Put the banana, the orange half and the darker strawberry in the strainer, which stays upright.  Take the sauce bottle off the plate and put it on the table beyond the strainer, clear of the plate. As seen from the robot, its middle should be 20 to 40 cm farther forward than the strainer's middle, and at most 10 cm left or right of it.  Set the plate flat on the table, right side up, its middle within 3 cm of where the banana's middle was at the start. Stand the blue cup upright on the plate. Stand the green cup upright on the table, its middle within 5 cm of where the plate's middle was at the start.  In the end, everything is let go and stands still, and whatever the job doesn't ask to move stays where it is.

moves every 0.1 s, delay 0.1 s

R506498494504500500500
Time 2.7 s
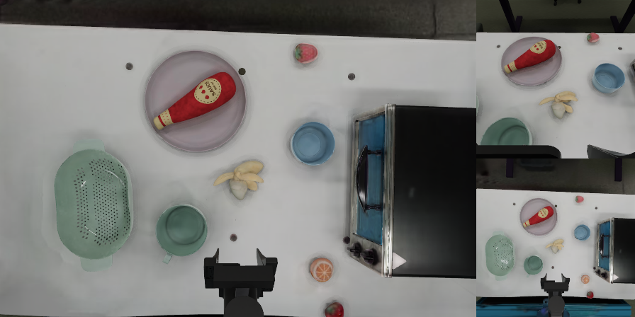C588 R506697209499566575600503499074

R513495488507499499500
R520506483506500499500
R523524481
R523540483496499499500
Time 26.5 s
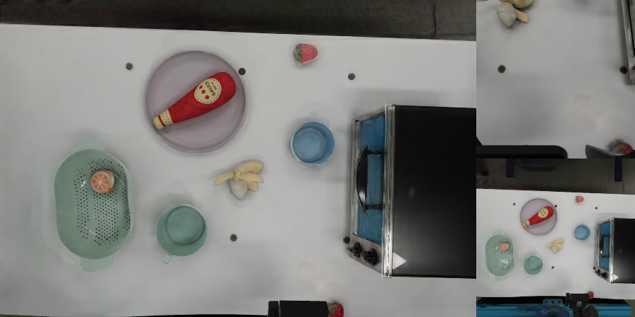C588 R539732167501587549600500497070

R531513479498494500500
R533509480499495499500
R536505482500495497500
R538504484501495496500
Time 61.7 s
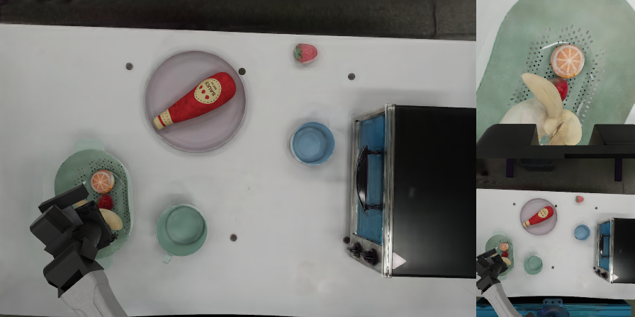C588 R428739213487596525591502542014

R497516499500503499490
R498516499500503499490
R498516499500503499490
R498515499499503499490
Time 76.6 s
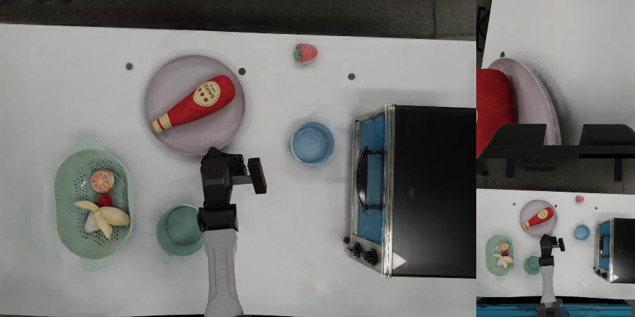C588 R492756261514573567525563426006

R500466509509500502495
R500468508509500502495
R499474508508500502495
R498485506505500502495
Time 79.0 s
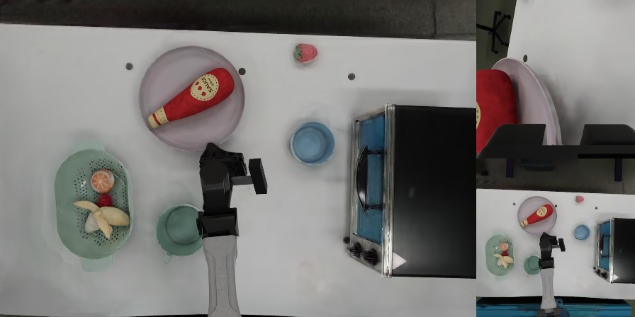C588 R491748263512568573523569432006

hold
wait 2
R506485494504497500495
R512472488508495500495
R520476477507493499495
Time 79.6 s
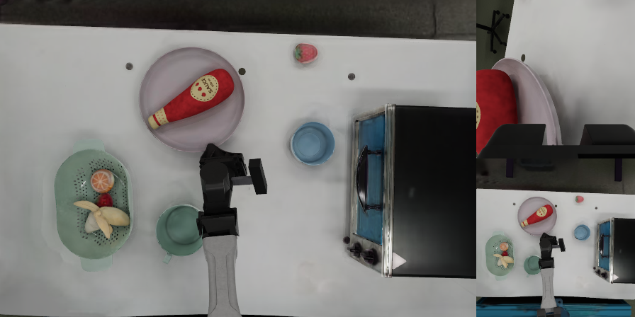C588 R491750261511569571523568431006

R527473474508493498495
R529468478511493498495
R527469481512493498495
R516468491512493498495
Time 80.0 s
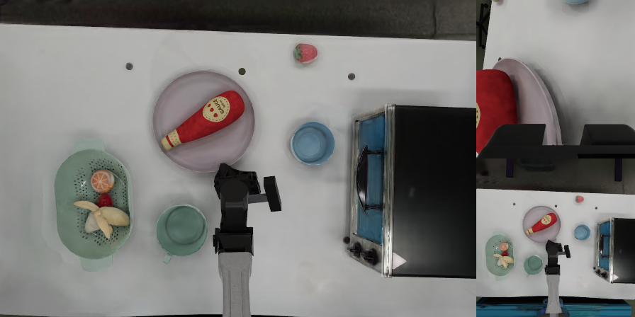C588 R501753248509572569525565428006

R514473490510492498495
R515476485510491498495
R512476488509492498495
R518479484508493498495
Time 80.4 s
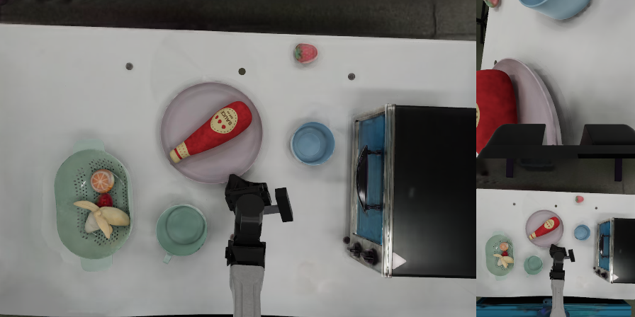C588 R506754241506572569527565429006

R520480483509492498495
R514479487509493498495
R516479484509492497495
R517479483509491497495
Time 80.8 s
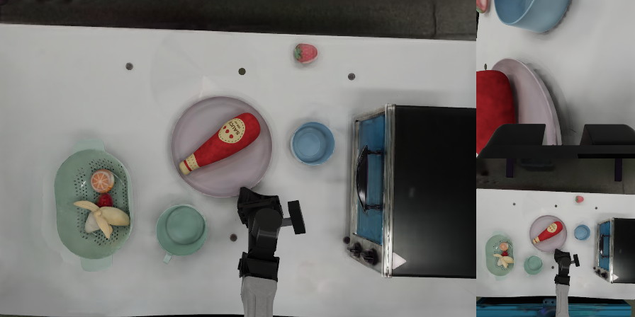C588 R512755235505572569528566430006

R521482476509491497495
R525484473509491497495
R524486477509492496495
R519487481509492496495
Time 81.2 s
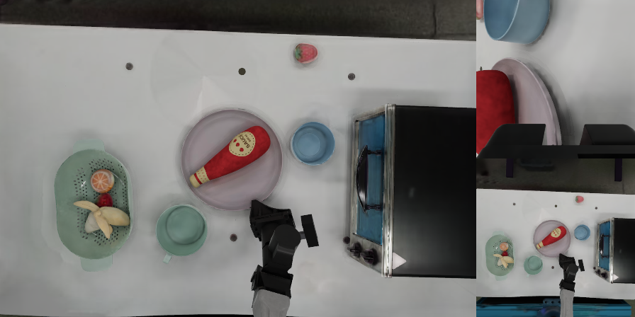C588 R521756224503571570529566431006

R514488486508492496495
R509491489507492497495
R506493492506493497495
R503495494506494497495
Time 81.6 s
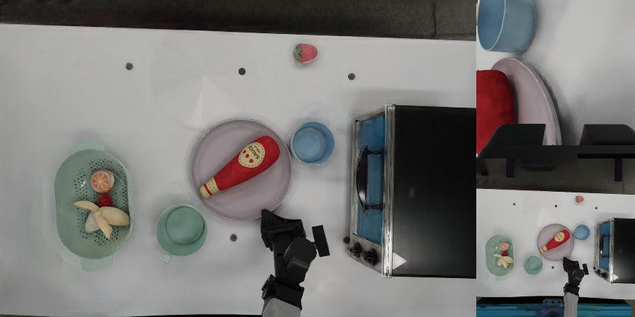C588 R526757220502570571531567433006

R501497495505495498495
R501498495504495498495
R502500495503496499495
R502502494503496499495
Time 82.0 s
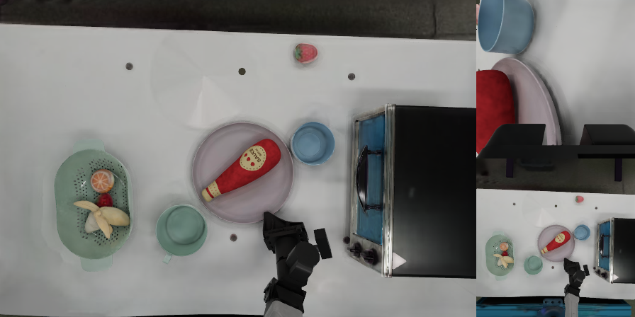C588 R527758219502569573533568435006

R502504494502496499495
R500504494502496499495
R498504495501496500495
R498503495501496500495
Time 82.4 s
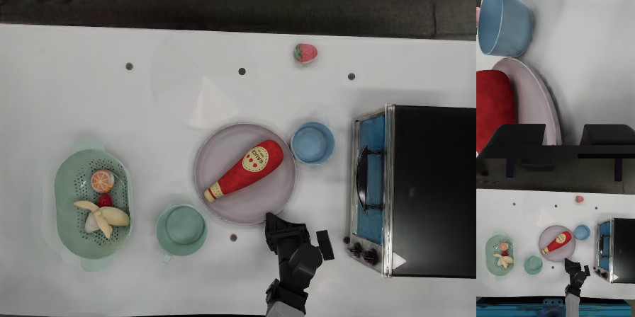C588 R528758218502568573533569435006

R497503495501496500495
R497502495501496499495
R497502496501496499495
R497502496501497500495
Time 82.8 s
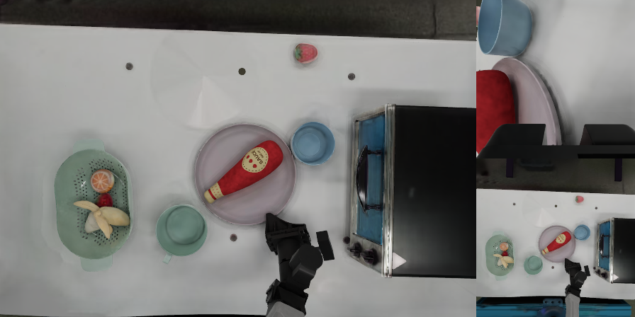C588 R528759218501568574533569436006

R498501497
R499501499
hold
hold
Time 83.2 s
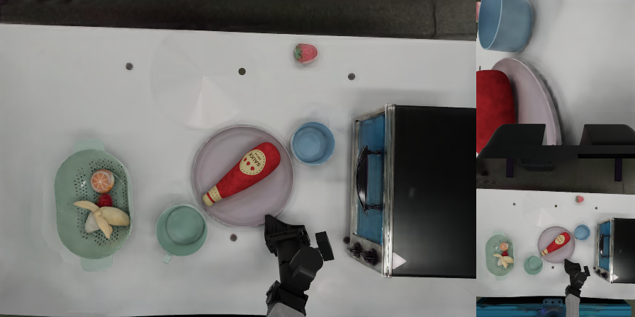C588 R527759217499567574535570437006

hold
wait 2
R501500500500500500517
R500500500500500500517
R500500500500500500515
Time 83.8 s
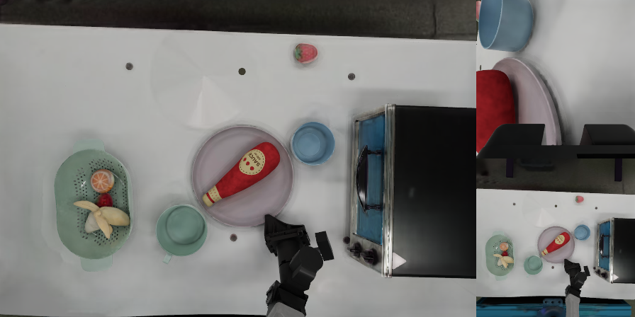C588 R527758218498565576535571439025

R501503497497501499500
R501505495496502500500
R501505495496502500500
R501505496496502500500
R501505496496502500500
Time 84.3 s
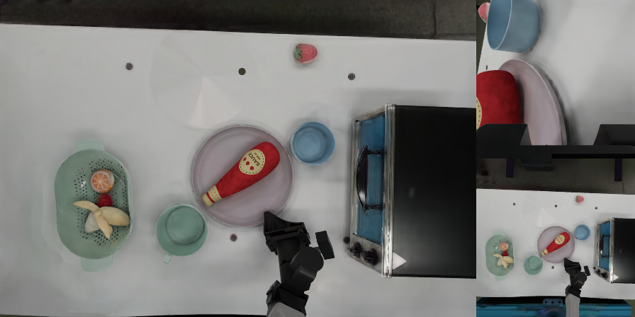C588 R527758218498565576535571440022

R504499486494502500500
R506492477493502499500
R503481474492504495500
R498473476493506489500
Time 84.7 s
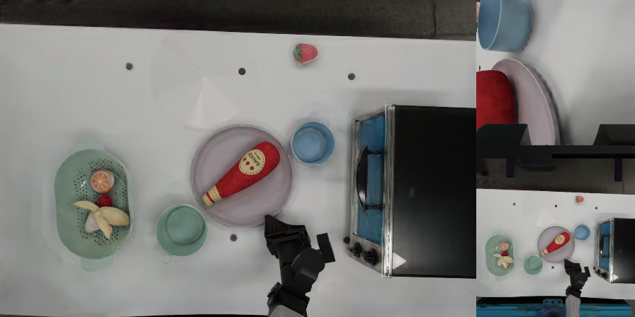C588 R529756214501569572534568435022

R485473481493506486500
R474479485492506485500
R468486487491506485500
R471489487490508485500
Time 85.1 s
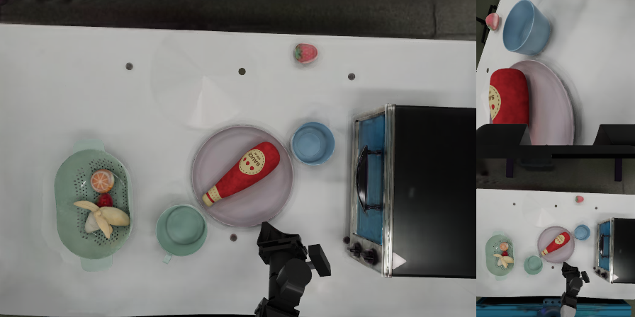C588 R521745213513569571544560433022

R475487491490509484540
R479483497492509484540
R482473510495509483533
R484466518498508483512
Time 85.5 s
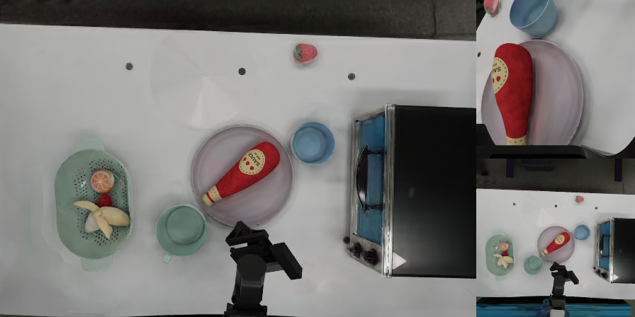C588 R510742212526573563552545427066

R485467525499508483500
R486475526497508484500
R488490524495507486500
R490498521496506488500
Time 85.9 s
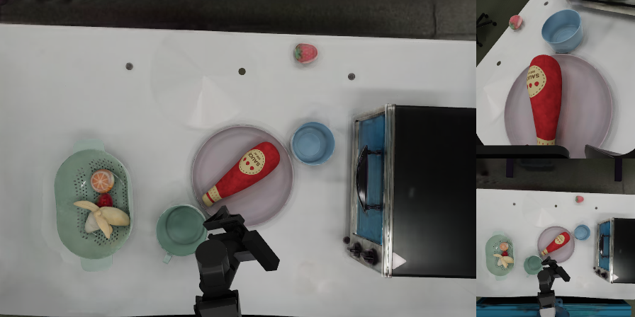C588 R502731223539567563556537426068

R492502518497504490500
R494501514499503493500
R496504511500502496500
R497506509501502498500
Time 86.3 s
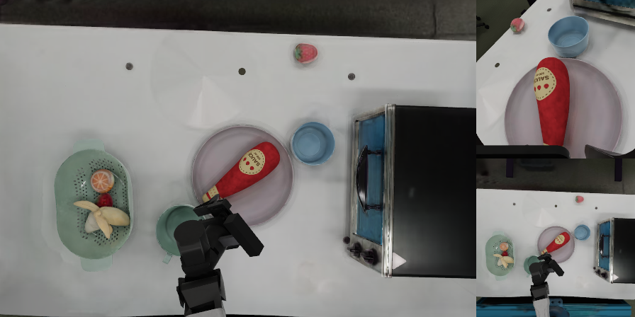C588 R500733227546566560558529424068

R496508509
R495507510501501499500
R493505512
R493503513503500500500
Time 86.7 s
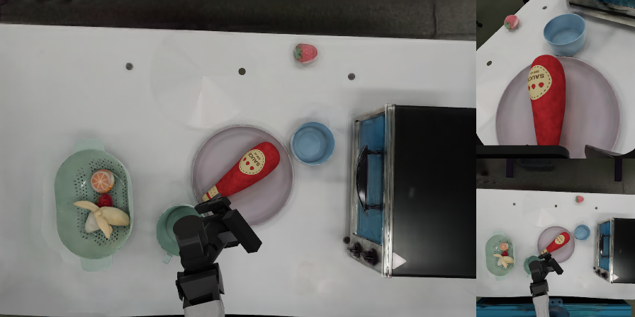C588 R501737227548567557558525422068

R492502514504500501500
R492501515505500501500
R492498515506500501500
R492496514506500501500
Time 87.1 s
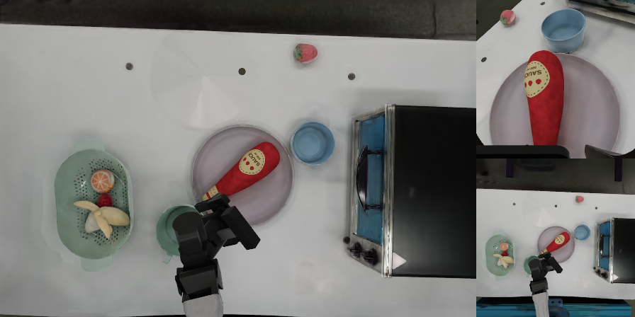C588 R501740227549567556558523422068

R493494513506500502500
R493495512505500502500
R493495512505500502500
R493495512505500502500
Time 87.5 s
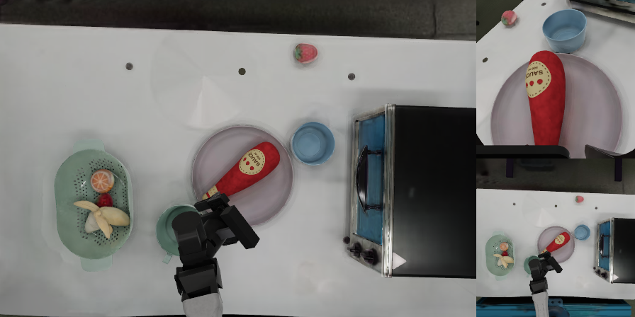C588 R501739228548567557558524422068

R494495511505500501500
R495496508504500501500
R498498504
hold
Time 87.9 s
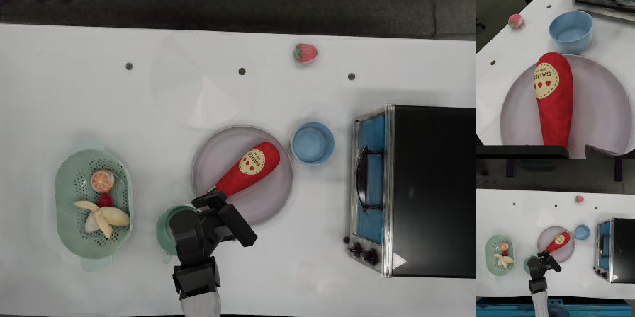C588 R499738230547565560558528423068

hold
hold
hold
R502504505500498500500
R504507512501497500500
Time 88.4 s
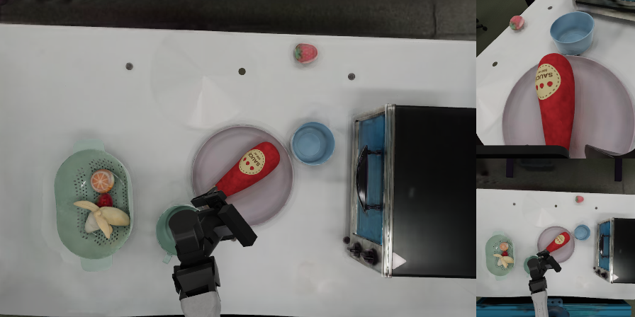C588 R499738231548564560558529423068

R507514516501497500500
R509518517500496500500
R511520515500496500500
R509520513500496500500
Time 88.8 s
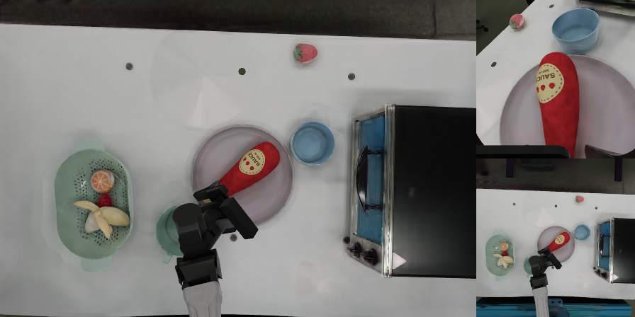C588 R501744235548564560558529424068

R504514510500496501500
R502514506499496501500
R502514504498496501500
R503515503498496500500
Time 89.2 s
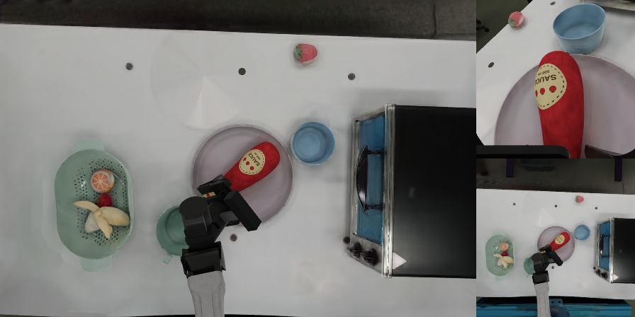C588 R502748238547563562558530425068

R503513501497497500500
R503511500497497500500
R502511500497497500500
R502512501498497501500
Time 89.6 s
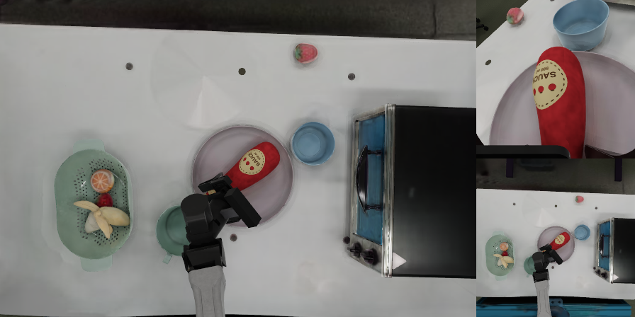C588 R502751239547563562559530425068

R502510500498497501500
R503509500497497501500
R502508499497497500500
R502508499497497500500
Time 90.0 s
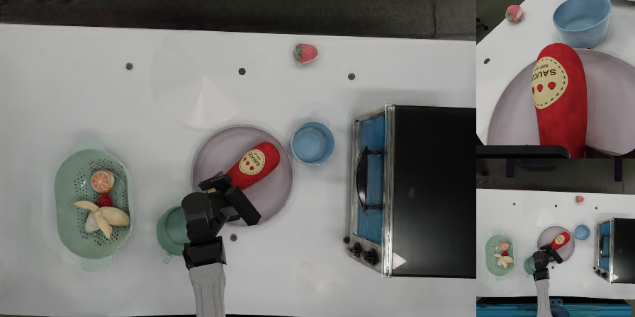C588 R502753240547563561559530425068

R502506499497497500500
R502503499498497500500
R502502499498497500500
R502502499498497500500
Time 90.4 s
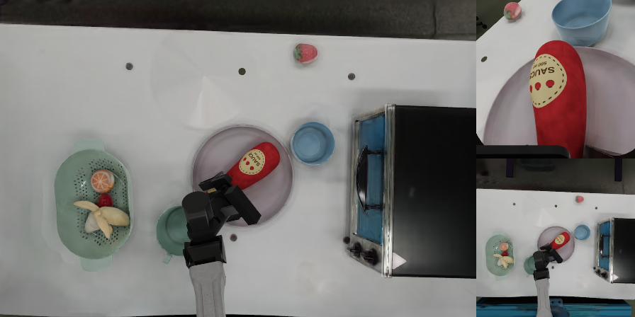C588 R502754240547564561559529425068

R502503499498497500500
R502502499
R501502498
R500502498
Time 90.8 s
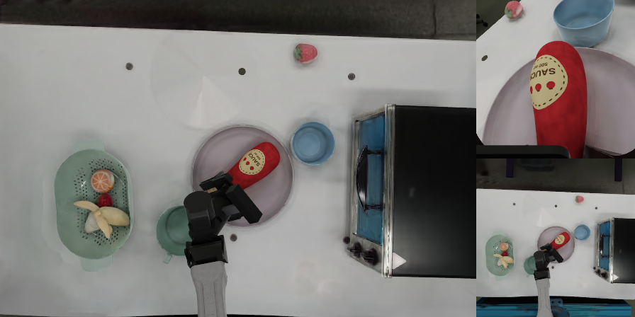C588 R503754240546564561560528425068

R499502498
R500502498
R500501498
R500502498
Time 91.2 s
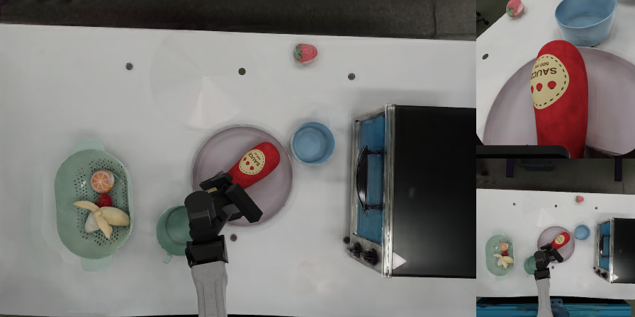C588 R503754240545564562561528426068

R501502498
R500501498
R500502498
R500502498
R501501498
R500501498
R500501498
R501501498
R501501498
R501501498
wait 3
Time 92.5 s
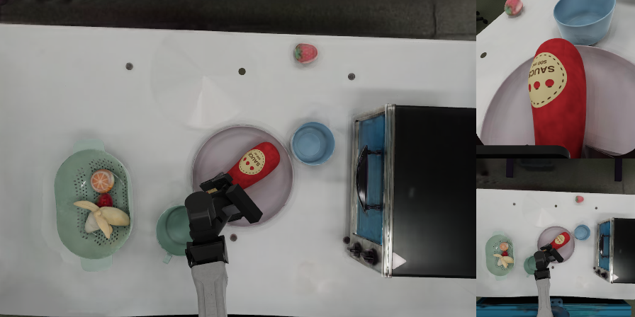C588 R503754239545565561561528426068

hold
R500499500500501500460
R500499500500501500460
R500499500500501500460
R500499500500500500460
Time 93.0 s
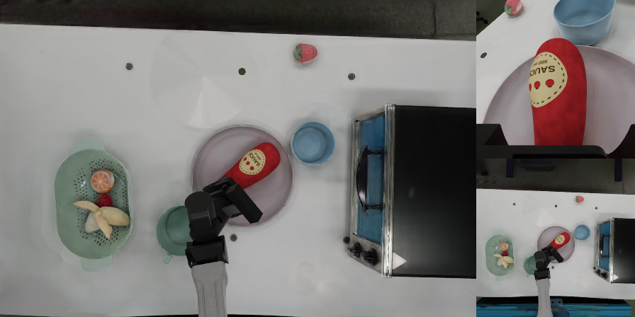C588 R503754239545565561561528426044

R500499500500500500460
R500499500500500500460
R501492494499500500490
R502486487497501500490
R502473481497501500490
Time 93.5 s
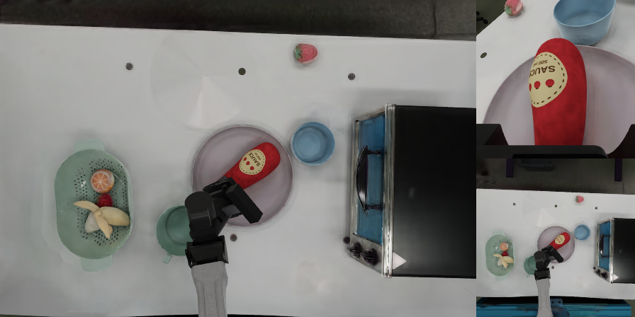C588 R503754239545565561561527426044

R502462478
R500455484502500500490
R498454491505500501490
R499468494504500501490
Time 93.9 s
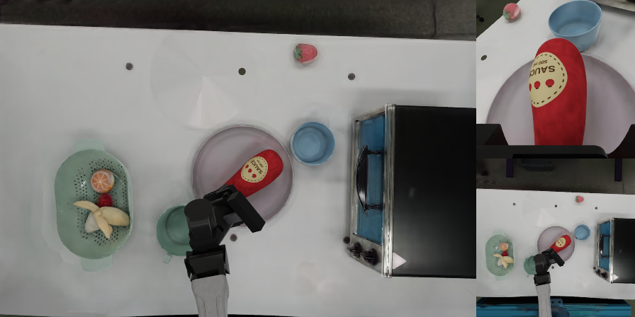C588 R504744234545566560561527425044

R500481495
R499490496
R499491498
R498490499
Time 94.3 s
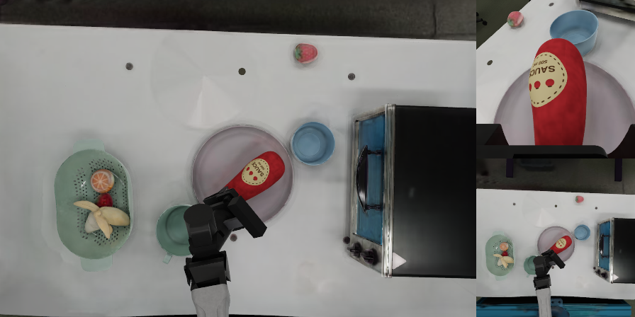C588 R504742233545566560561526425044

R498489500
R498489501
R499490501
R499494501
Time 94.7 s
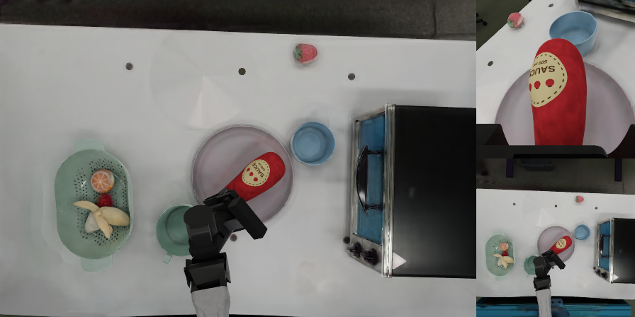C588 R504740233545565561560528425044

hold
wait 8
R494493505499494500490
R488484509498488500490
R479481521499481501490
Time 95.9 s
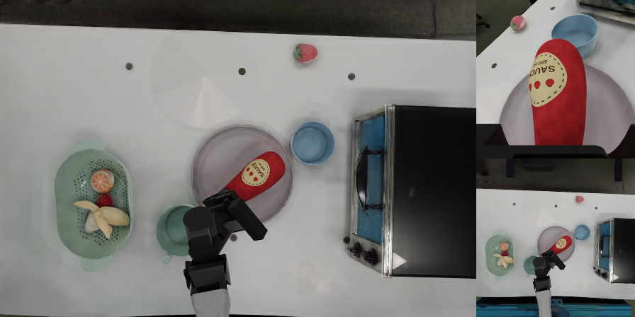C588 R503739233544566561562527426044

R472477534502477502490
R476479532503481502490
R474490534502480502490
R472502535500479501490
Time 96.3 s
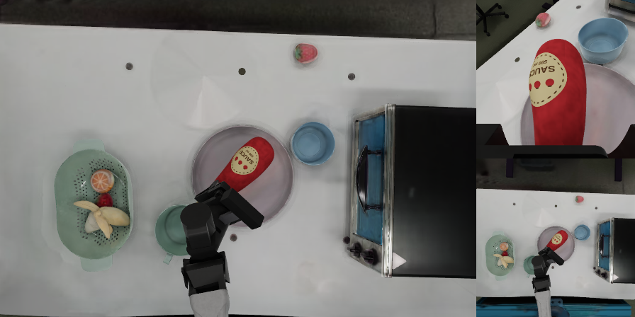C588 R498732239533565569572530437044

R468508541500477501490
R466508543501476502490
R463505543503475502490
R462502543504474503490
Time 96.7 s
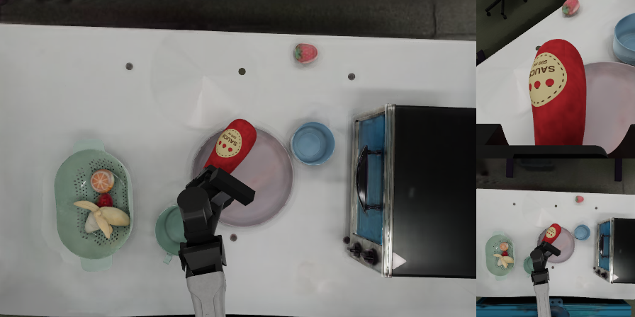C588 R490736248518568571581530450044

R460502542504474503490
R459502541504474502490
R458504538504474502490
R457506535504474502490
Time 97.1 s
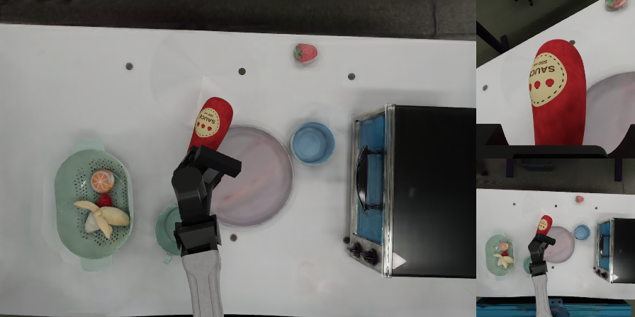C588 R480736259502566575589533469044

R456507532504474502490
R456508530503474502490
R455509527503474502490
R455510523502474502490
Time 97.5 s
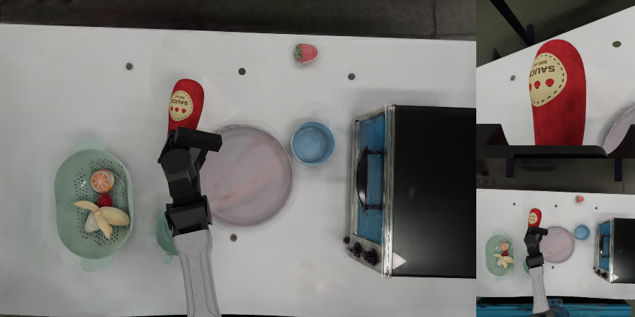C588 R468737268484563576592537489044

R455514518501474502490
R455517515500474501490
R457523513499475501490
R458528511499476501490
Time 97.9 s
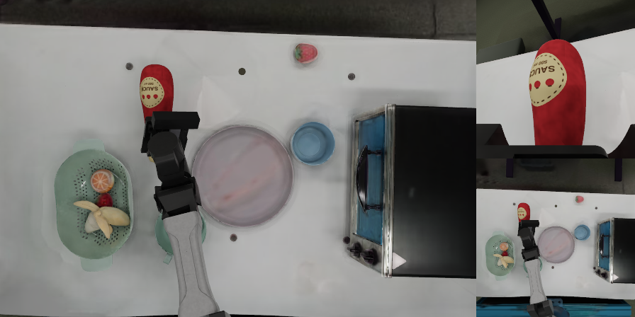C588 R456738275467560572592539510044

R471525505498482500490
R478529503498484499490
R483529504498486499490
R483528509500488500490
